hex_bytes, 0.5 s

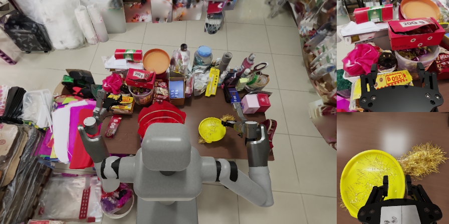R 377 1113 528, -23 79 57, 97 14 18, 30. L -314 971 634, 28 27 92, 96 1 -29, 70. Camera 1239, 1 88 47, 100 -1 0

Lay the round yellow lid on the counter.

7568238307EF75081E956800800800800800800000
